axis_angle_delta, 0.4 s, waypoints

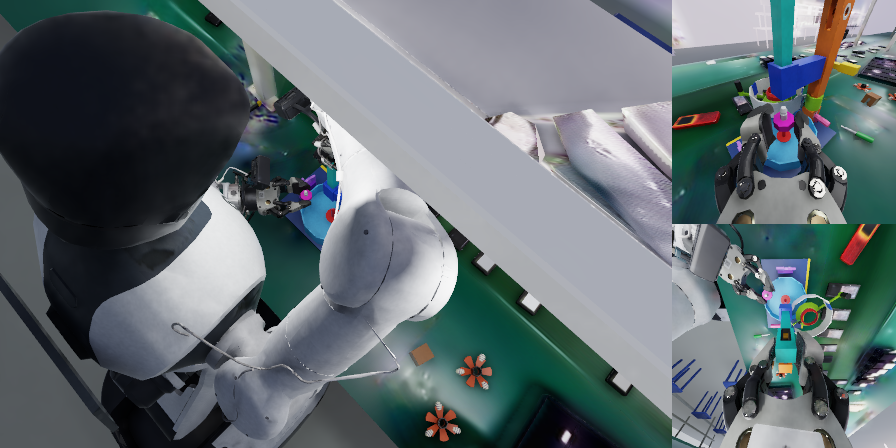R 357 1 336, -1 18 -98, 100 0 -1, 26. L 306 39 160, 76 -65 -1, -65 -76 2, 27. Camera 54 -318 1131, 24 25 -94, 71 -70 0

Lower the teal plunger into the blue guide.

right position: -0.1 -0.1 -3.4; rotation: -0.46 0.89 0.03 0.3; gripper: 0.0
left position: 0.0 0.0 0.0; rotation: -0.54 0.69 0.49 0.1; gripper: 0.0
